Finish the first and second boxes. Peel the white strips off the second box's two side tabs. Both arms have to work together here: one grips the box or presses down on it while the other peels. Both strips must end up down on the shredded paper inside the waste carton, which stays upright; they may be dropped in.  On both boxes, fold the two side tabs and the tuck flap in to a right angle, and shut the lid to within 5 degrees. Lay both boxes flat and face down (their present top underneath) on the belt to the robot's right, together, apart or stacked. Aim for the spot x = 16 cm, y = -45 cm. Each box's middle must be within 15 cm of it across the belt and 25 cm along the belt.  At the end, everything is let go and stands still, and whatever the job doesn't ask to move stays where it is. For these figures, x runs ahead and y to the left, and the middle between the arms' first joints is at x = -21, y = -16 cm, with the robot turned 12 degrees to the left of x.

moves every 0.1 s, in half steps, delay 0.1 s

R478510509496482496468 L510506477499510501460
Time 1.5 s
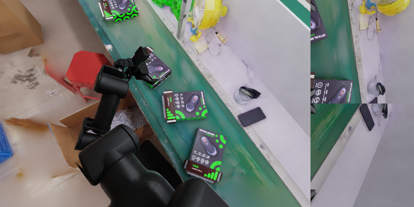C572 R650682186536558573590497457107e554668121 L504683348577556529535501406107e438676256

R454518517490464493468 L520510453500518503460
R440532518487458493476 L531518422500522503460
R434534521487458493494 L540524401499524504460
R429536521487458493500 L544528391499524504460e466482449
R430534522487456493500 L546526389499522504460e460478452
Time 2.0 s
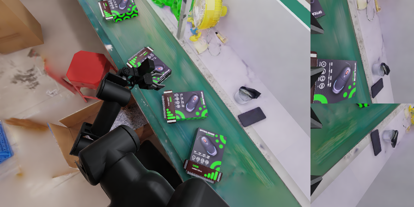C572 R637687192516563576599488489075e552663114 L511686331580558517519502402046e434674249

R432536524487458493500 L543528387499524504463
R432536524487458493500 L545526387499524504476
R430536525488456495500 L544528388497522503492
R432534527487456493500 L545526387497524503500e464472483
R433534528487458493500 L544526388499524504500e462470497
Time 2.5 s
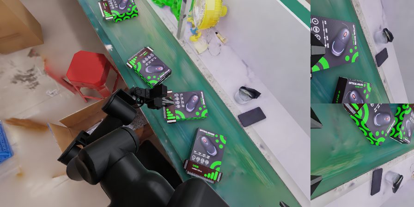C572 R619695199491570570594482530075e555658109 L523693304579561501499502400000e427670240

R432532529488456492500 L544526385499526504500
R433532531488456492500 L544526385497524503500
R435532532490456493500 L544524385497524503500
R438532535490456493500 L544522385497524503500
R439532536488456492500 L545522387497524503500
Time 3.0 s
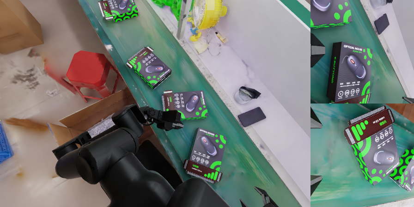C572 R602703206472578555573480565075e566654109 L534700276576564484479502402000e422666241

R443532540488456492500 L543518398499524501500
R445532544488456492500 L538516409499524501500
R460526540488456492500 L527514433500524503500
R473518535490456493500 L519510450500524503500
R491508522494476495500 L510506477500514503500
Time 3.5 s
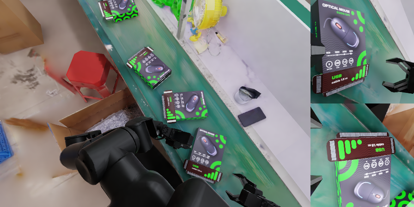C572 R589712216459586532540486591075e580655117 L543704254569565469459500409000e425668247

R500500511500494497500 L503502494
hold
hold
hold
R493522502503500500500 L508502494
R485542502507500498500 L515502490
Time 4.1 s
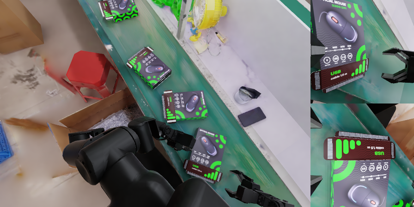C572 R588713218459587529534485593075e583657121 L544704252567566466455500411000e427670250

R476548499503500500493 L522500488
R476546502499500501493 L522502488501498501500
R482534505499500501489 L522502488
R487524505499500501493 L522500485
R494512503500500500482 L522502488
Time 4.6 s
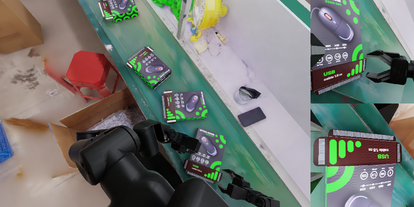C572 R584723219460587530534484593065e580660122 L549705249567567467456500410000e432673251

R497504500500500500485 L522504488
R500500500500500500478 L522504488501500501500
R500500500500500500485 L519504488
R497500497502522507490 L521504487
R491498495501542514491 L519508488499498501500
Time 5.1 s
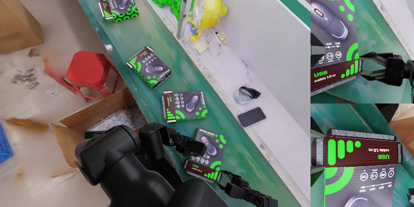C572 R583724219460586531537484592046e578660122 L554706246566568467456500410000e437676251

R487498491501548517491 L518508487
R488496492501550517490 L519508485501500501500
R490498490501550517490 L518510487
R488496492502550515490 L518510487
R488496492501550517490 L515514487
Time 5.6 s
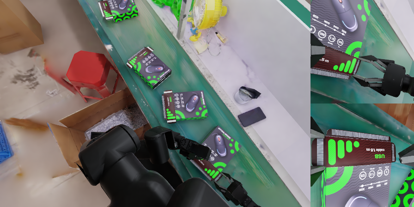C572 R581723218466580549574491566046e563661115 L558708243565569468456500410000e442678250

R488496492501548517490 L515514487501498501500
R490496490501548517490 L512516487
R490496490501550517490 L511516485
R494496495502530510490 L507510493
R496498499500508503490 L503504497
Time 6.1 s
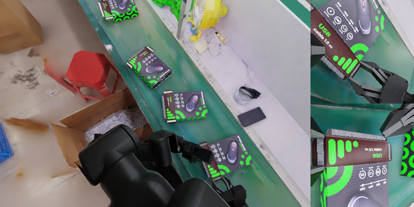C572 R579723216479576561595503530046e544663114 L561712240565569469457500410000e444679248

hold
hold
hold
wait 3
L498514496499498501500
L494530492499496501500
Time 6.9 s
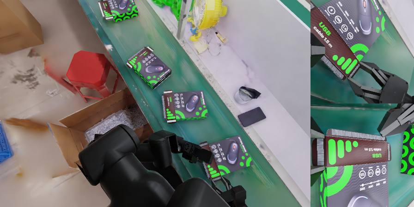C572 R578723216479576562596504528046e542663114 L561713240565569469457500410000e444679248

L493538493
L494536497
L497530500
L497528500e496498510
L499524501e498498514
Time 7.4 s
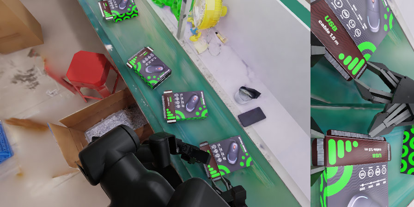C572 R578723216479576562596504528046e542663114 L560720239565569470459499409000e443679246

L499522504
L503516503
L504514504
L507508504
L510504504
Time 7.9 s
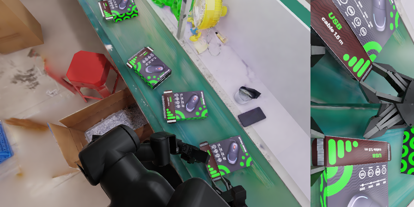C572 R578723216479576562596504528046e542663114 L561725239565570469458499409000e443679247

L506500503
Le502500513
R499500499501498501517 L493494499e492496512
R499500499501498501517 L484488496
R503488494500500500512 L486468495
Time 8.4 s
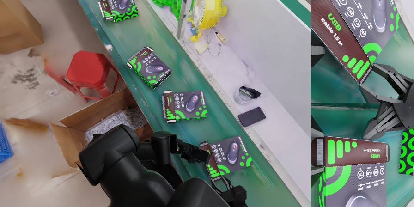C572 R578722216479575562596503528054e542663113 L561725239565570470459499409000e443679249

R503474491 L487454496
R503470494504506498500 L503446508501508499500
R503476494508512500500 L513450521501514499500
R501478496511514502460 L525460559503514497500
R504478496511514500460 L528472581501514499500
